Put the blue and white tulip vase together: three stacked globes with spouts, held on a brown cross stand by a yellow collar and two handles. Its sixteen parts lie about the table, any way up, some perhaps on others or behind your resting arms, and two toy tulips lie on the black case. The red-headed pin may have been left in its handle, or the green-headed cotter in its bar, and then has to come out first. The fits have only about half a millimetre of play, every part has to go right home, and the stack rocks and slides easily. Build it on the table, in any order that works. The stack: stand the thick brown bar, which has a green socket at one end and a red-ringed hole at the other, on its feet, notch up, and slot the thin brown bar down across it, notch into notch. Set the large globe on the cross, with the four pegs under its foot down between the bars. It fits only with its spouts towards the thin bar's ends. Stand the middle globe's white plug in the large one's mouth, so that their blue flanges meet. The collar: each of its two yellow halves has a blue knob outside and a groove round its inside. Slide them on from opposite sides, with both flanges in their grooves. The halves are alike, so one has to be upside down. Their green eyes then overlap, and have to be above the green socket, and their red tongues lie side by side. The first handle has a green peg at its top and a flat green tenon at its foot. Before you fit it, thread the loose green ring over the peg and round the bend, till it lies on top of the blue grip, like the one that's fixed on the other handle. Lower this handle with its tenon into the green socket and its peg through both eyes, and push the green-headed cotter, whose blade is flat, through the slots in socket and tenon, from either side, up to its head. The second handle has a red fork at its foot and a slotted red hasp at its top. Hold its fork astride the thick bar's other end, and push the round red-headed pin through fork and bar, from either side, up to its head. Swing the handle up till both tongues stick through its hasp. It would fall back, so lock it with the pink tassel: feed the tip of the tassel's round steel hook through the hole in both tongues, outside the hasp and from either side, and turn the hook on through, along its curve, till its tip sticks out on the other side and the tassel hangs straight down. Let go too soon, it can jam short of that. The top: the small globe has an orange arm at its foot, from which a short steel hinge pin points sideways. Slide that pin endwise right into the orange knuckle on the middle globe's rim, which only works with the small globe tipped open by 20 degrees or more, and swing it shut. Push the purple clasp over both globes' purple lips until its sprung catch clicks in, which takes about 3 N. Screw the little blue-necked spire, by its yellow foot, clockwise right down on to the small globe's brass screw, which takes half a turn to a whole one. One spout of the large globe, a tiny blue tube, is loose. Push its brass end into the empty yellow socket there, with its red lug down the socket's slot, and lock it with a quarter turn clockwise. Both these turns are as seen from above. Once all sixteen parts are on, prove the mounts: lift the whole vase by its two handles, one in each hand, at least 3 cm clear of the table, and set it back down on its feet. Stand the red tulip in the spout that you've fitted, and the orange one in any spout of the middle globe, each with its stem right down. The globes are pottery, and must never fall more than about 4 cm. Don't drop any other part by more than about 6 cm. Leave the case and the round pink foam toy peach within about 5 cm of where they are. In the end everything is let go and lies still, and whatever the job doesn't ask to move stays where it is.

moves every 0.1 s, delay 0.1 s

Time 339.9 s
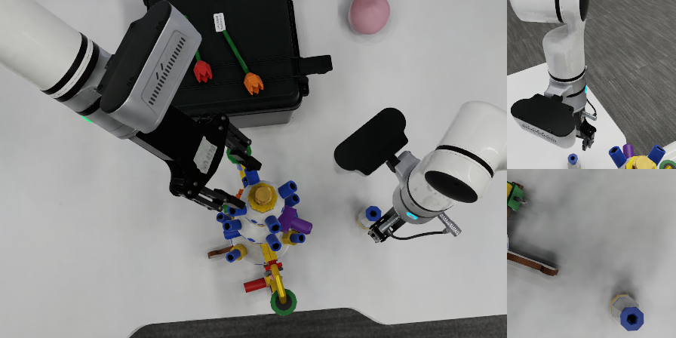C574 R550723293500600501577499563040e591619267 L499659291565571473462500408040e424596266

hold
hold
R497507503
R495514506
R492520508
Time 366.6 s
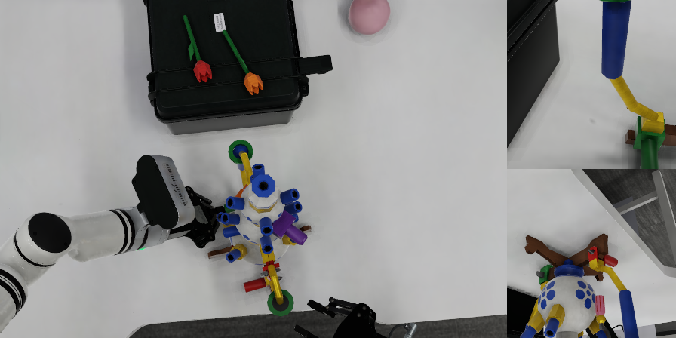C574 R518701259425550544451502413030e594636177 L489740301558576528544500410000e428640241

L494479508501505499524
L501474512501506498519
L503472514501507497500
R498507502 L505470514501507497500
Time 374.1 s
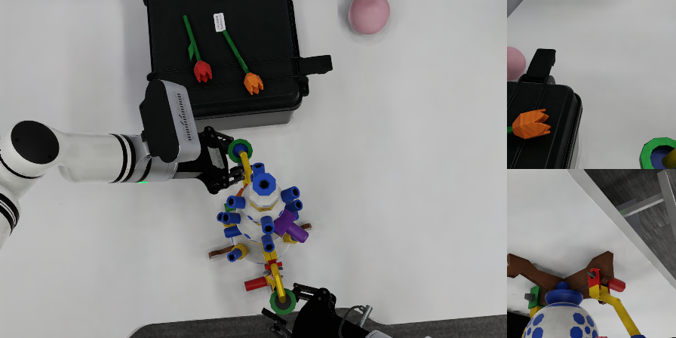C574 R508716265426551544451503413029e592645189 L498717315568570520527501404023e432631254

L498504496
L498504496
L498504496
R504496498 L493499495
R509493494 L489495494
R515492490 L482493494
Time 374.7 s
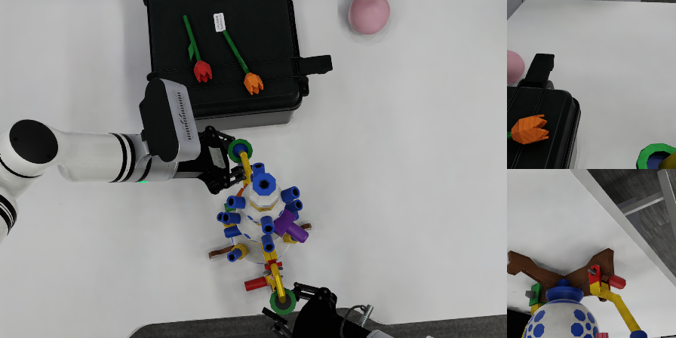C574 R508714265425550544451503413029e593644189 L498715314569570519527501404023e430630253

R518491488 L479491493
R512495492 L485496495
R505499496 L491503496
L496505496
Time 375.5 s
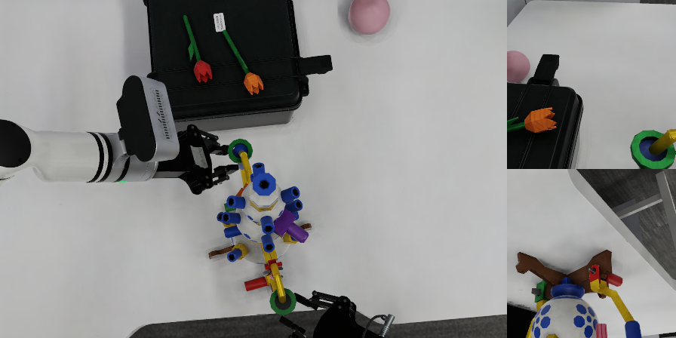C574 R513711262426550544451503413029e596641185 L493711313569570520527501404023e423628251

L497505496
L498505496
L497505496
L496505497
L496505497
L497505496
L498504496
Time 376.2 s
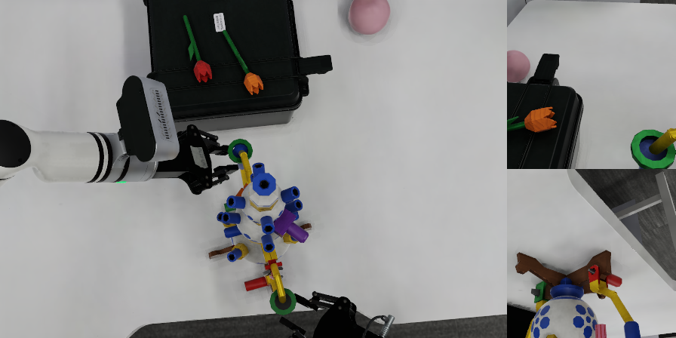C574 R513711262426550544451503413029e596641185 L493711313569570520527501404023e423628251

L497505496
L496506497
L496506497
L497505496
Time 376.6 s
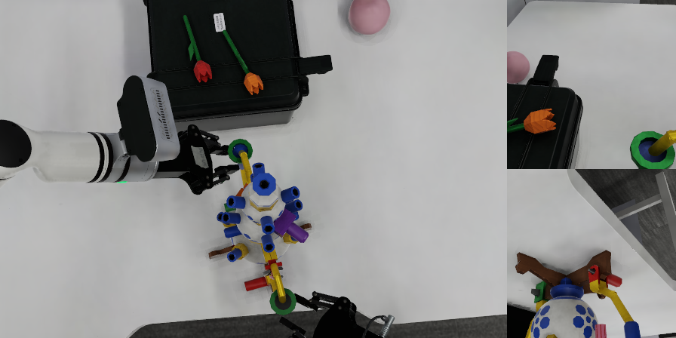C574 R513711262426550544451503413029e596641185 L493711313569570520527501404023e423628251

L498504496
L497505496
L496506497
L496506497
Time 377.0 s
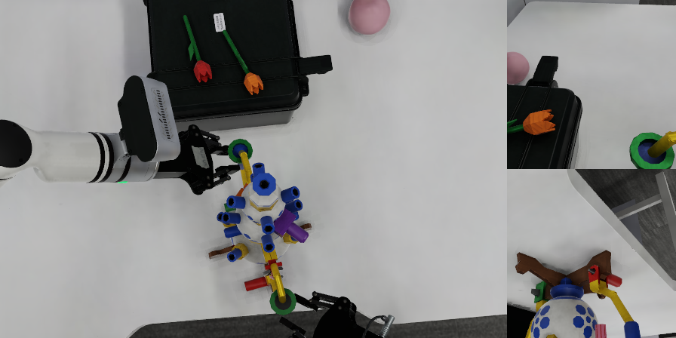C574 R513711262426550544451503413029e596641185 L493711313569570520527501404023e423628251

L497505496
L498504496
L497505496
L496505497
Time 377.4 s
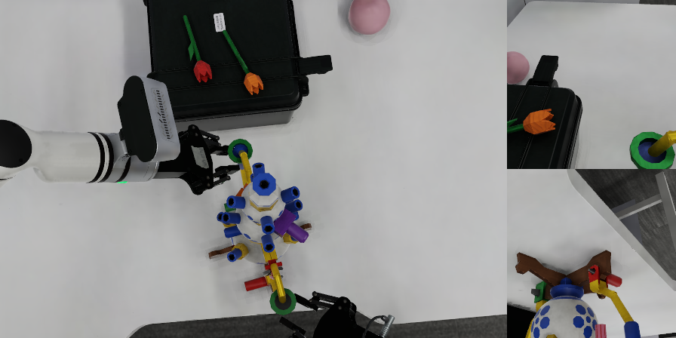C574 R513711262426550544451503413029e596641185 L494711313569570520527501404023e423628251

L496505497
L497505496
L497505496
L497505496
L497505496
L497505496
L497505497
L496505497
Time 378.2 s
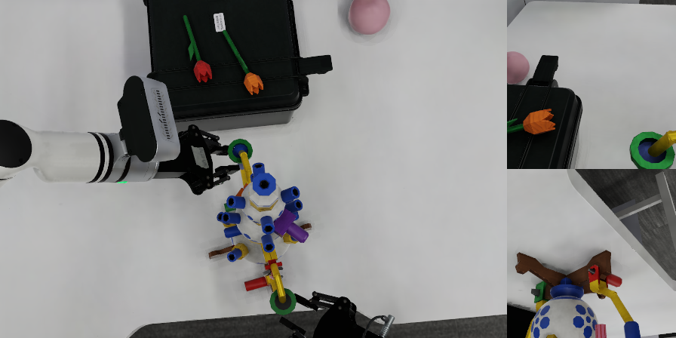C574 R513711262426550544451503413029e596641185 L493711313569570520527501404023e423628251

L497505496
L498504496
L498504496
L497505496
L496505496
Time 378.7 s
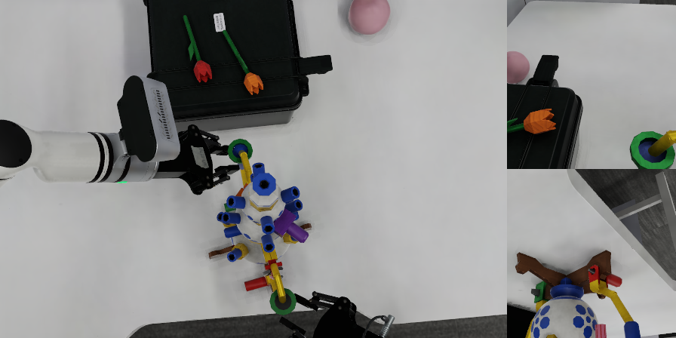C574 R513711262426550544451503413029e596641185 L493711313569570520527501404023e423628251

L496505497
L492503499498496503500
L488500501495493505500
L482497504494489506500
L478495508494486507500
L476493510493482508500
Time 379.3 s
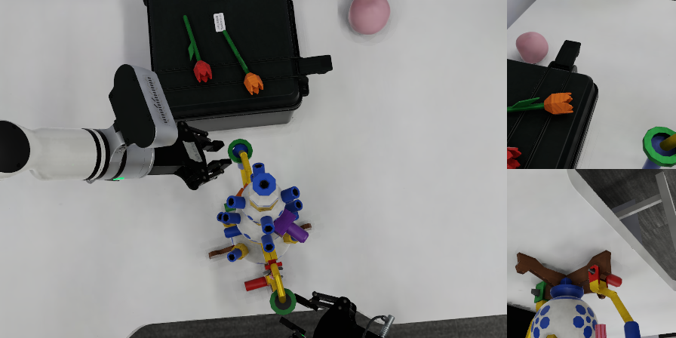C574 R513711262426550544451503413029e596641185 L489709315563575523541494409023e419623252

L474492512492479509500
L478491514494478509500
L480491515495478509500
L485491515496478508500e508473515
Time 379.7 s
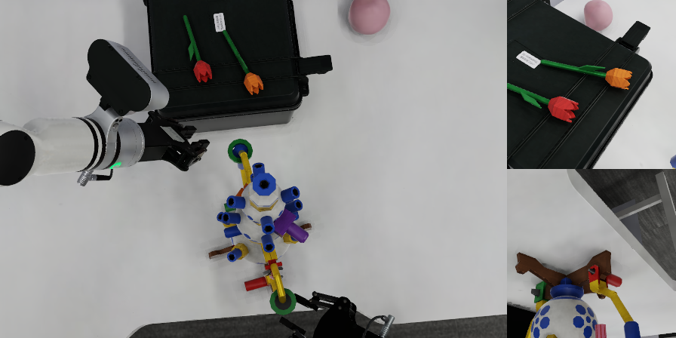C574 R513711262426550544451503413029e596641185 L481704319546583531571487431023e415611256

L487491517497476508500e513481513
L490494515498476508512
L492494515499476508512
L497495514501477508508
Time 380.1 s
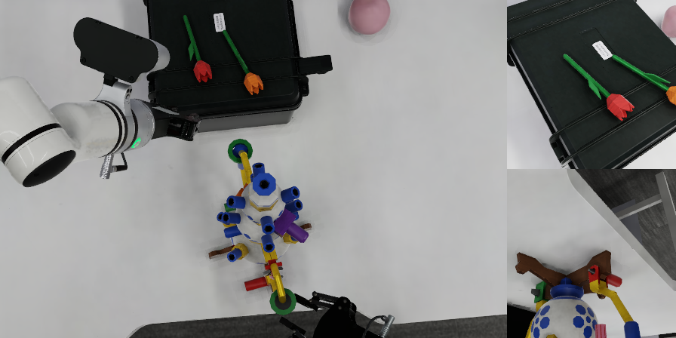C574 R513711262426550544451503413029e596641185 L477700326526588540593489465031e420602263

L500496515502476507500
L504497513502478506500e533512509
L505497513503480505500e534514507
L506500509503483503500
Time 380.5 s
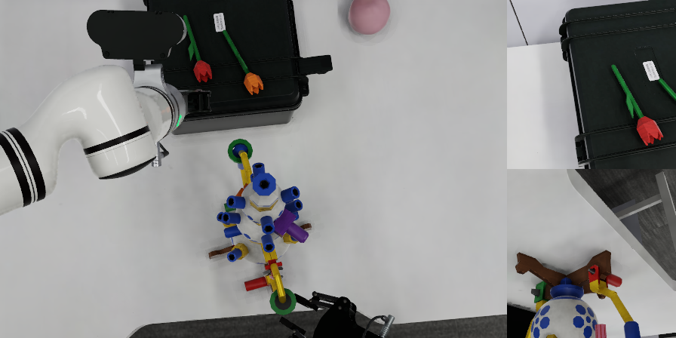C574 R513711262426550544451503413029e596641185 L478697332504589546600495500035e433603268

L505500508503487503500
L503500507503490503500
L502499506502492503500
L499500503501496502500
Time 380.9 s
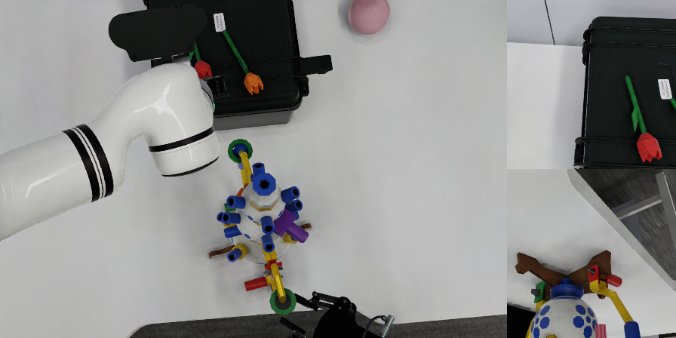C574 R513711262426550544451503413029e596641185 L481697335493587549598497520035e443606270

L498501502
L496502501
L496501501
L496501501
L496501501
L496501501
L496501501
L496501501
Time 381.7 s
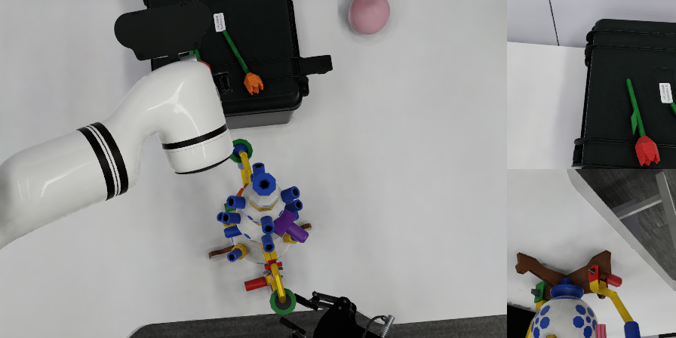C574 R513711262426550544451503413029e596641185 L482697336492587549598497522035e446606270

L497501500
L498501500
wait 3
L502505506
L505510512499500501500
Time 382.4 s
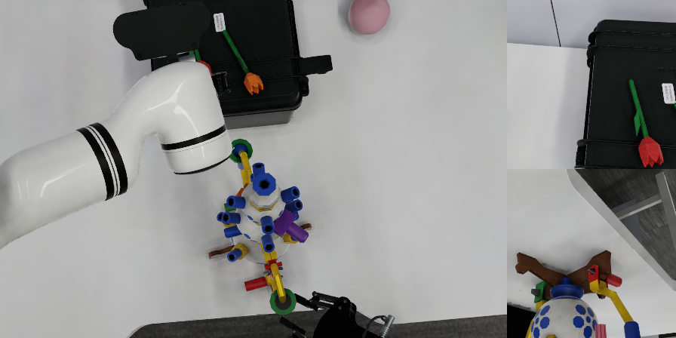C574 R513711262426550544451503413029e596641185 L481697336491587549598498522035e447607270

L510514516498501501500
L512516517
L508517513
L506517510
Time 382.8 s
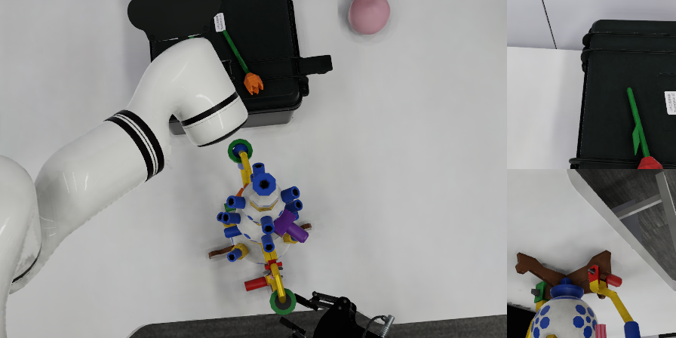C574 R513711262426550544451503413029e596641185 L482702342489587548598501521035e455610269

L503513507
L504510505
L503505503
L504501500
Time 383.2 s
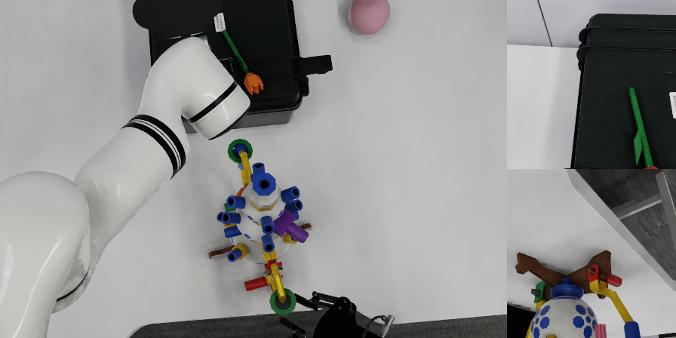C574 R513711262426550544451503413029e596641185 L482708346489587547598501521035e463614266

L503499500499500500465
L501499501500500500465e505500499
L503499501500500499477
L501500500500501500477
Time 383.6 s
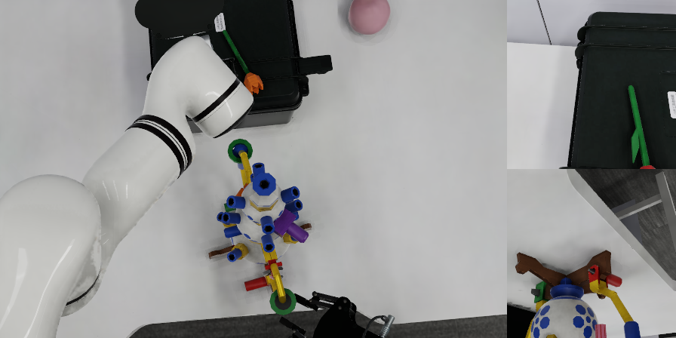C574 R513711262426550544451503413029e596641185 L483709346490588547598500521023e465614266

L501499501500500500477
hold
hold
L502500500
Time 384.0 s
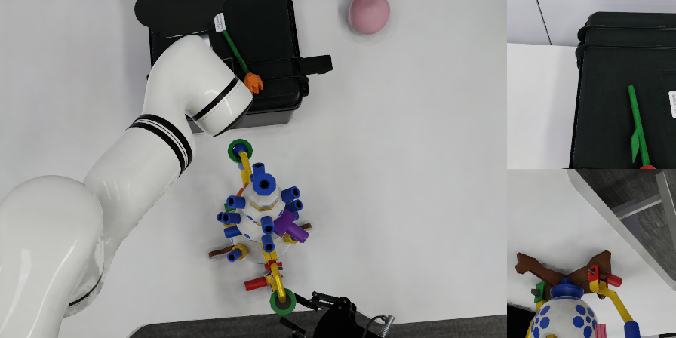C574 R513711262426550544451503413029e596641185 L482709346489588547598501521023e465614266

hold
hold
hold
hold
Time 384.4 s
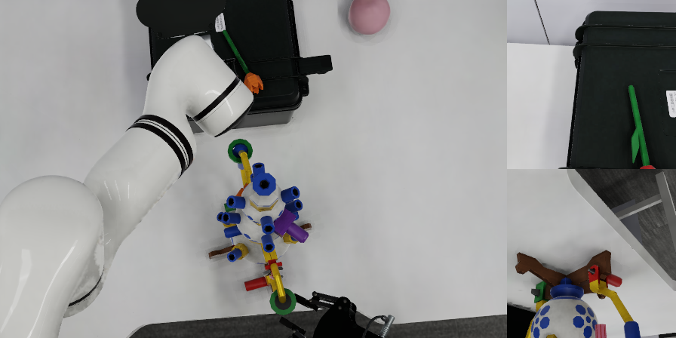C574 R513711262426550544451503413029e596641185 L483709346490588547598501521023e464614266

R505498501503498497500 L500490500500499499490
R510496503506496493500 L499480499
R517493505510493489500 L492478493500497494490
R521491506512491487500 L487481485499494487490
R526489507514490485500 L479486479497491483490
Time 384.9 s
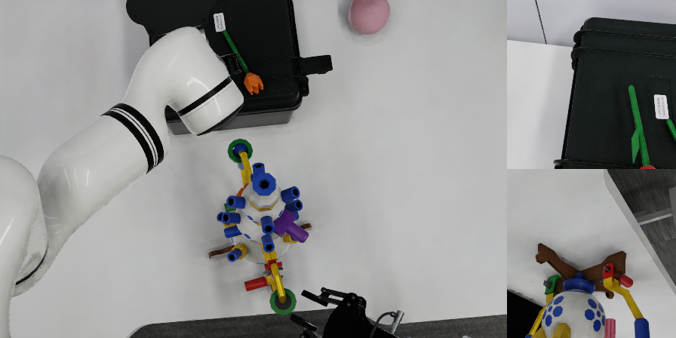C574 R518709263428553544458517411029e600639186 L484702343496588546597492524023e453610268

R529488508516488483500 L479488477496489481490
R528488509516487482500 L481492475495489479490
R527489510515486481500 L482493474494489478490e441509475
R523489511515485481500 L483494473494488478490
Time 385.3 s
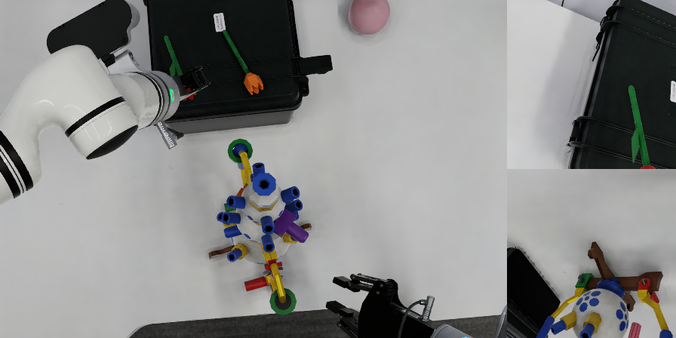C574 R529704268433559546480544413029e608634187 L478697333516589543586466538023e427609263

R520490513516484481500 L485494472494488478490
R515491515515484481500e506500510 L488494472493488478490
R513491518514484480500e504504513 L489494473493487478490
R507491520514483481500 L493495472494487478490
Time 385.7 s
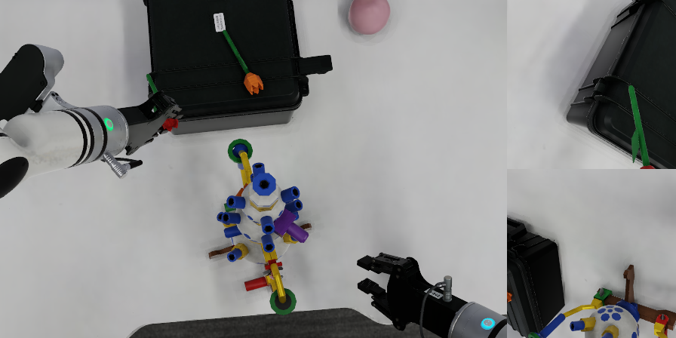C574 R537701274440566546513564424029e613632192 L474694321537584540563445555023e408614249

R505491522514482482500 L494495472494487478490e475519453
R503492524513482481500 L496495472493487477490e482521451
R502493525513482481500e502509533 L498495472493487476490
R498493527513482482500 L500496471493487476490
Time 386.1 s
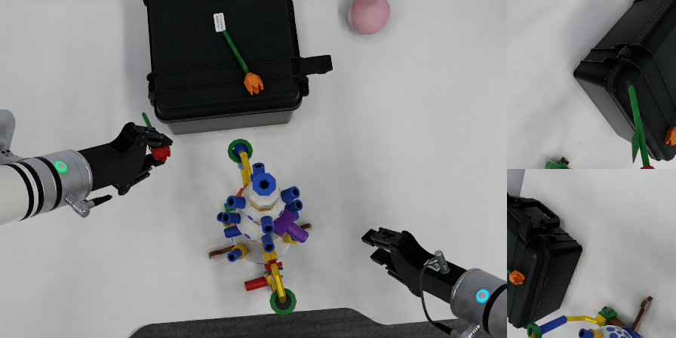C574 R539698282447572545547569446029e615633202 L472692310555571543533434567023e400621230

R495494527511482482500 L501495472492487476490
R493493529511481482507 L503494472492487476490
R492494530511481482507 L503494472492487476490
R491496530510481482500 L504495471491488476490
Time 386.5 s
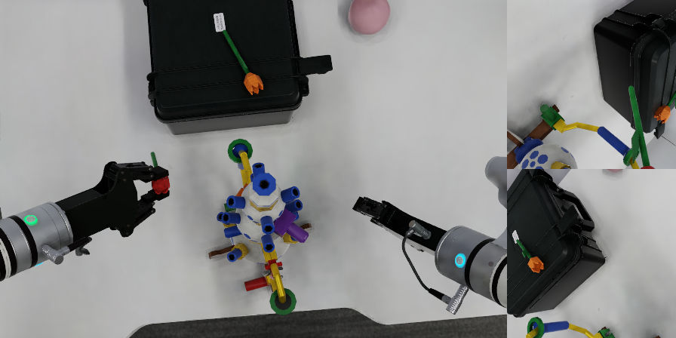C574 R537696293454576545575561473033e614635219 L473689298569554549498434575023e401629209

R488497532510481482500 L505495472491488476490
R484497534509482483500 L506494472492487477490
R481498534508482484500 L507493472493487477490e534517455
R476498535507482485500 L507493473493487476490e538515459
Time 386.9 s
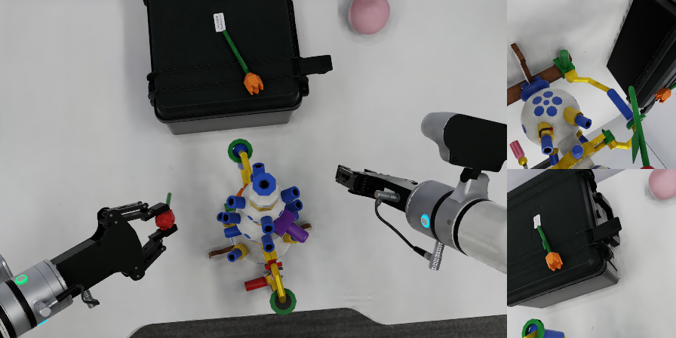C574 R532696305462581545591542502036e609633240 L476687287574535557465448578023e411637191

R473500536506483485500e467492547 L508492473493487476490
R471500535506483486500e463491542 L508493474494488476490
R469501532505483487500 L508493475494489476490
R472500530504485488500 L509495478495491478490
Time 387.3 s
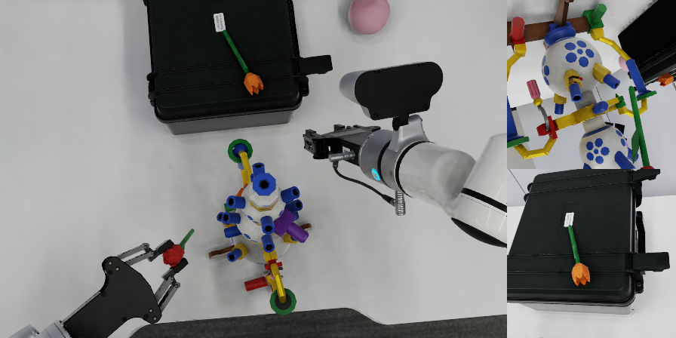C574 R523697319469584544594520528036e596628257 L479685276572515568437471572023e426641178

R474498528504486489500 L509496481496493480490
R478499523503488491500 L509500486497495483490
R481500519503490493500 L509502490498496485490
R485501514502493494500 L509507498499498491490
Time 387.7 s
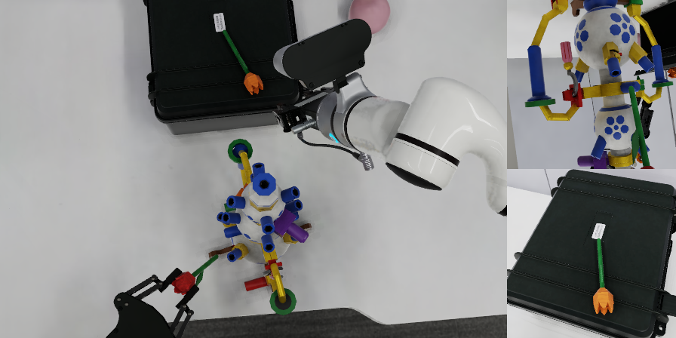C574 R515697329473586544589504546036e583622267 L482685269567500574426492567023e436643176

R487501510501494496500 L509509505500499497490
R491500505500496498500 L505505505
R497500501 L502500502
hold
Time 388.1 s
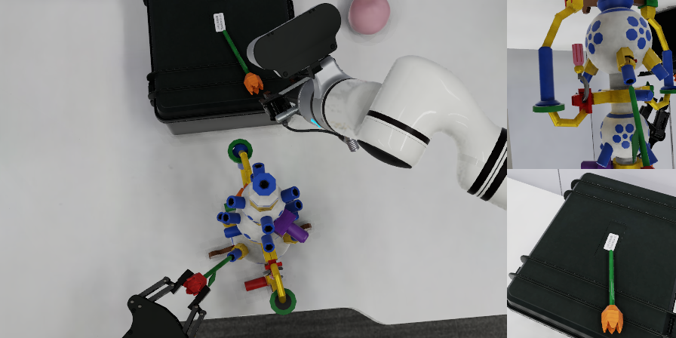C574 R511697333475586543585499552036e577620270 L485688269566497575425496566023e439646180

hold
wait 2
L499499501499500499490
L498500501498500499490
hold
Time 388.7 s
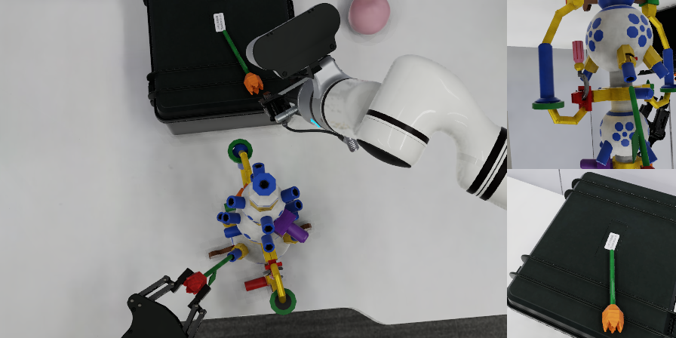C574 R511697333475587543585499552036e577620270 L485687270566497575425497566023e439646180

hold
L501503500500502501490
L502504501
L503504502501503501490
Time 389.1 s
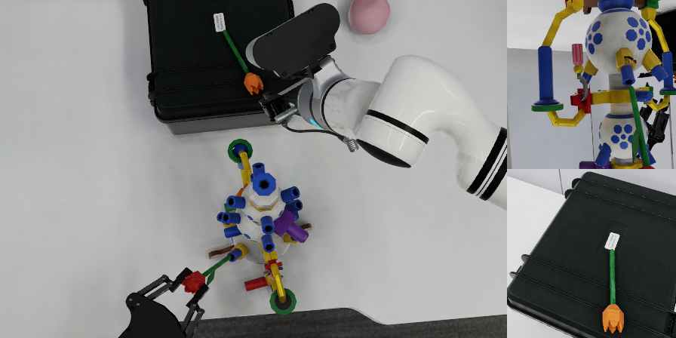C574 R511697333475587543585499552036e577620270 L485688270566498575425498566023e438646180

L503504502501503501490e490502510
L502503502502503501490e490501510
L502505501501503502490
L502502501
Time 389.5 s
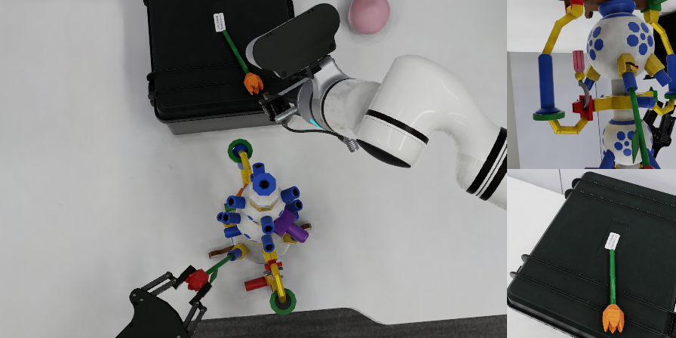C574 R511697333475587543585499552036e577620270 L486690271569498572428495569023e435647184

hold
hold
hold
L502503502500502501490
L503506504500504501490
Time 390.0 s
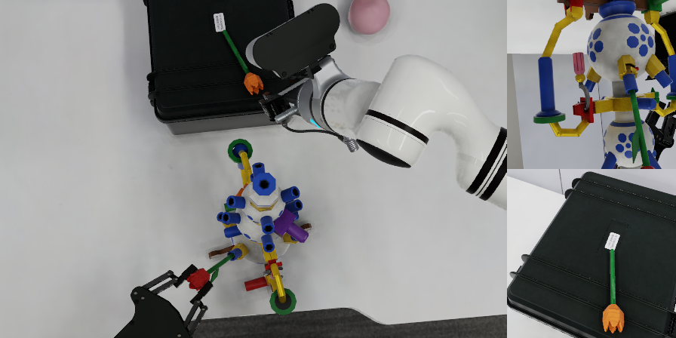C574 R511697333475587543585499552036e577620270 L486690271570498571429494570023e434647185

L503507505499504502490
L503506506499504502490
L504506505499504502490
L504506505500504502490
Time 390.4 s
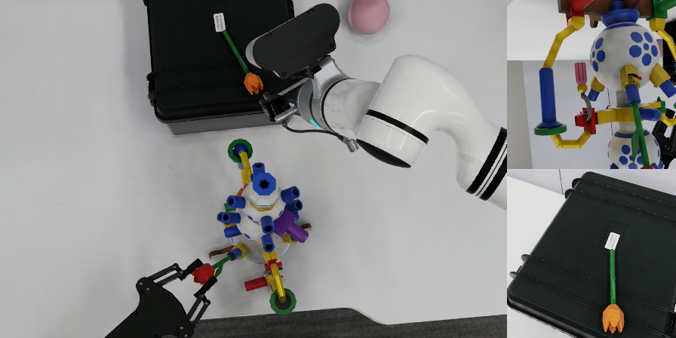C574 R511697333475587543585499552036e577620270 L487693273574501567433494574023e432648189

L502504503500503501490
hold
hold
hold
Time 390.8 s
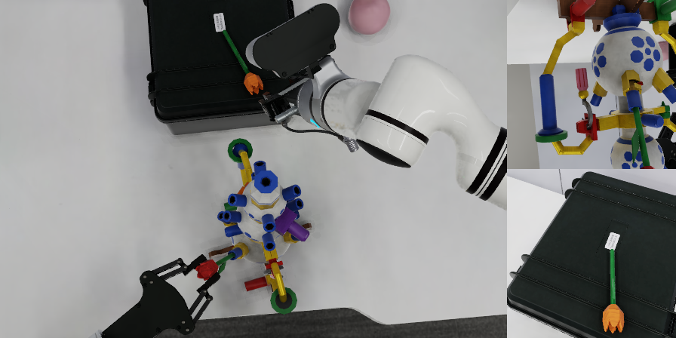C574 R511697333475587543585499552036e577620270 L488694274576502565436493576023e431649192

hold
R495503503
R490507507 L500500500
R483510510500500501500 L500500500500500500522
R480511512 L500500500500500500522
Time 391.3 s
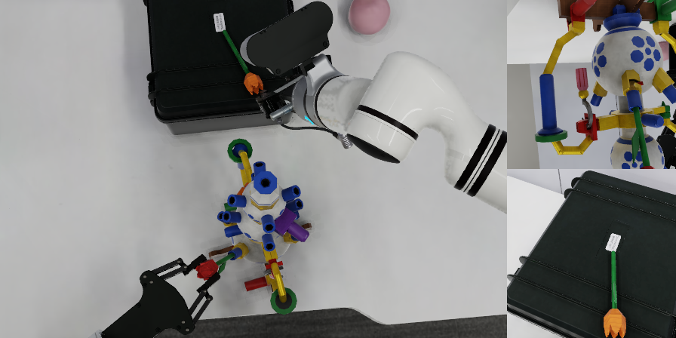C574 R509699335475587543585498552036e574620270 L488694274576502565436493576024e431649192

R481513511 L500500500500500500518
R483514510500500502500
R488514507 L494499496
R492513506 L489499492
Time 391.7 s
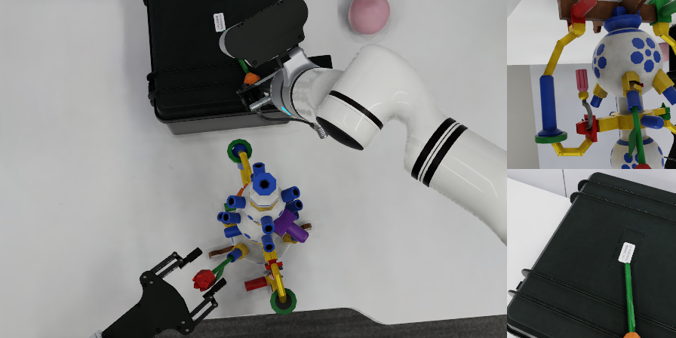C574 R503705339474587543585499552036e564621270 L488694274576502564436493576043e430648192

R494510505 L482499487
R495508504 L479498484
R496504502 L486499490
R497501500 L495499497
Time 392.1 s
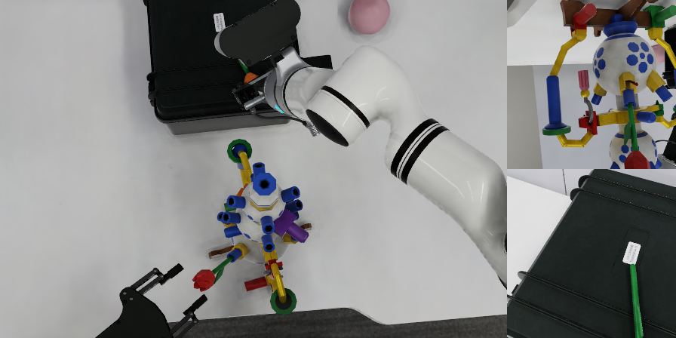C574 R501709341474587543585500552036e559621269 L482694269577502564436493576043e428647191

R498499500500500500464
R499499501500500500464
R499499501500500500477
R499499500500500501477
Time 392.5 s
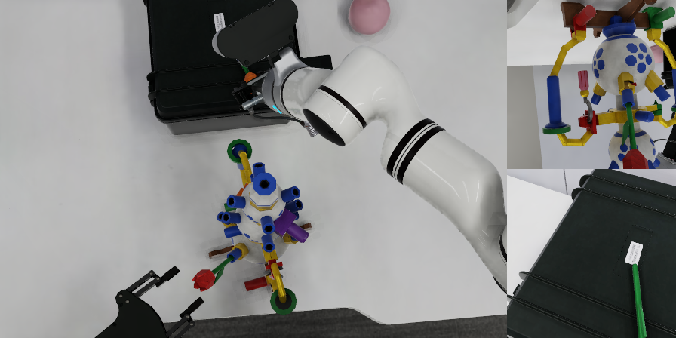C574 R501709341474587543585500552024e558621269 L481694268576502564436493576043e428647190

R499499500500500501477
hold
R501499502
R501499502
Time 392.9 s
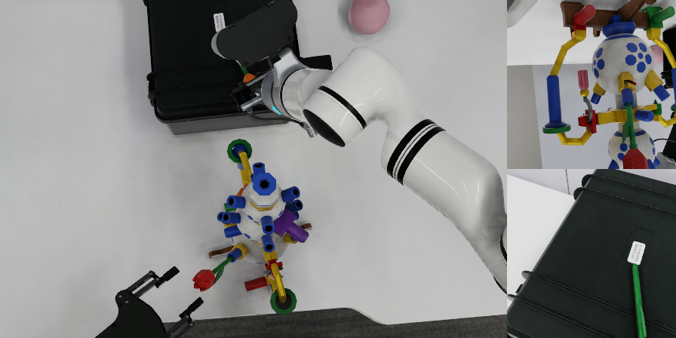C574 R500709341474587542585500552024e558621269 L481694268576502565436493576043e428647190

R501499502
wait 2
R501489500 L500505499498499501500
R502479500 L500510498497498502500
R512475492497502502490 L499516495494496503500
